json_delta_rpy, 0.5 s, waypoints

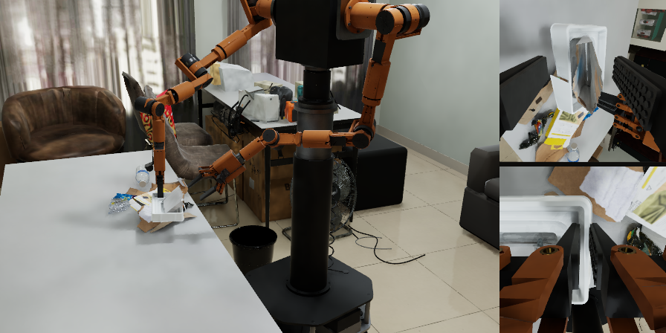R 548 -224 139, -2 -11 -99, -46 -88 10, 8. L 488 -67 181, 67 -43 -61, 59 -20 78, 57. Base. Camera 1367 1445 910, -56 -76 -34, -81 59 0

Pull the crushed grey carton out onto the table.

{"right": {"position": {"x": 0.1, "y": 0.0, "z": 0.0}, "grip": 0.00}, "left": {"position": {"x": 47.0, "y": -28.4, "z": -36.9}, "rotation": {"roll": -1.8, "pitch": -1.1, "yaw": 0.3}, "grip": 0.78}}
